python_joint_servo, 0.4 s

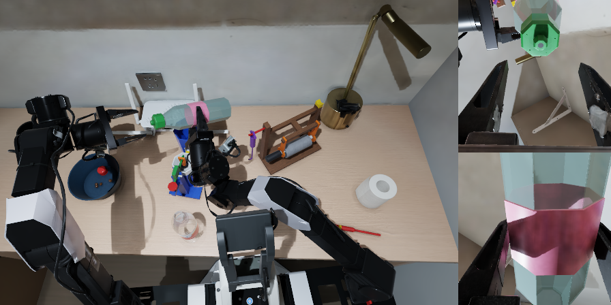R joints 58 143 -100 -80 -49 85, 440 86 253, 96 5 27, 22 43 -87, 60. L joints 9 106 -111 48 -67 -111, 393 219 312, 35 -87 -33, 91 23 35, 54. Camera 1 15 851, 47 -1 -88, -12 -99 -5
right.servo_j([1.007, 2.496, -1.746, -1.390, -0.851, 1.486])
right.gripper.move(0.060)
left.servo_j([0.150, 1.842, -1.935, 0.831, -1.176, -1.938])
left.gripper.move(0.054)

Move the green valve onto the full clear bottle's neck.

right.gripper.move(0.044)
left.servo_j([0.086, 1.839, -1.811, 0.651, -1.144, -2.028])
left.gripper.move(0.056)
